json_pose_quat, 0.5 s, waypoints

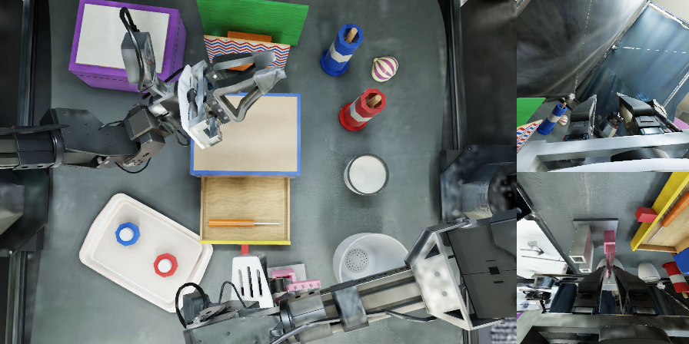R -149 -65 102, 5 -50 -86, 99 11 0, 10. L 161 -30 277, 40 -85 35, -74 -7 67, 40. Camera -5 -1 700, 8 -3 -100, 0 -100 3
{"right": {"position": [-0.149, -0.065, 0.102], "rotation": [0.193, 0.645, 0.718, -0.176], "gripper": 0.010}, "left": {"position": [0.161, -0.030, 0.277], "rotation": [0.673, 0.563, -0.096, 0.469], "gripper": 0.040}}

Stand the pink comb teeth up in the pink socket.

{"right": {"position": [-0.149, -0.066, 0.102], "rotation": [0.194, 0.644, 0.719, -0.174], "gripper": 0.000}}
